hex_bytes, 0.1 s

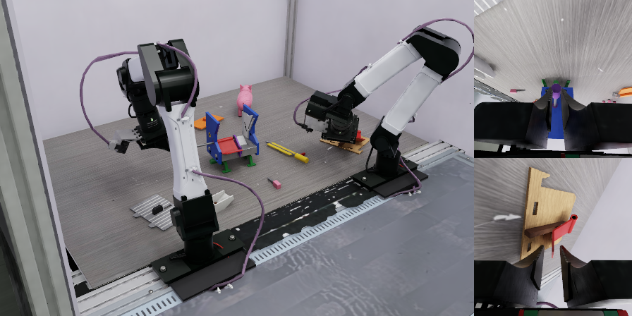R 353 709 1356, 15 67 73, 19 -75 64, 24. L -169 658 1175, 20 98 9, -44 1 90, 14. Camera 745, 0 50 86, 100 0 0

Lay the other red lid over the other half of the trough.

800800800800800800BDF800800800800800800FFF
